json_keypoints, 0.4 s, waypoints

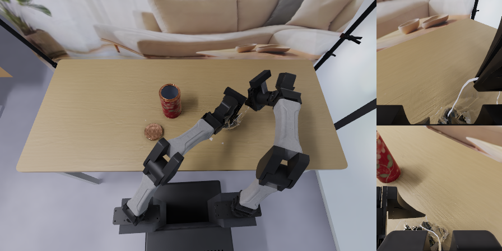R 433 -292 174, 59 47 -66, 61 -79 -2, 3. L 443 -231 113, 70 -56 -45, -64 -77 -3, 33. Camera -6 5 905, 42 -3 -91, -5 -100 1
{"right": {"points": [362.4, -348.7, 252.8, 425.9, -282.7, 174.4, 440.2, -301.2, 173.9]}, "left": {"points": [359.2, -163.5, 166.4, 425.7, -251.4, 112.0, 459.7, -210.3, 113.3]}}

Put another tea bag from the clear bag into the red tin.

{"right": {"points": [361.6, -348.0, 253.0, 426.8, -283.6, 174.7, 439.4, -300.5, 174.2]}, "left": {"points": [360.9, -163.0, 163.1, 429.3, -249.8, 108.9, 462.5, -207.3, 109.8]}}
